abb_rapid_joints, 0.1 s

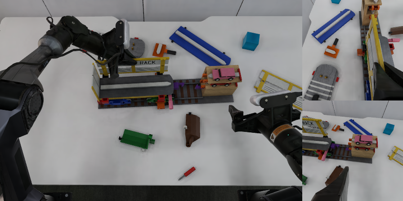R joints 15 45 -21 -18 21 19, 242 -262 234, 75 14 -65, 18 -98 0, 99. L joints -12 125 -95 -50 62 101, 429 62 172, 3 -71 -71, -100 -4 -1, 6. Camera 11 5 845, 38 0 -92, -2 -100 -1
T_ROB_R: MoveAbsJ [15.5,45.0,-21.4,-18.2,20.5,19.3], vmax, fine, tool0;
T_ROB_R: g_MoveTo 99.1;
T_ROB_L: MoveAbsJ [-12.0,125.3,-95.3,-50.2,62.5,100.6], vmax, fine, tool0;
T_ROB_L: g_MoveTo 6.0;

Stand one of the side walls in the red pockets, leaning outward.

T_ROB_R: g_MoveTo 99.2;
T_ROB_L: MoveAbsJ [-11.1,125.7,-94.3,-51.1,62.3,102.5], vmax, fine, tool0;
T_ROB_L: g_MoveTo 0.0;
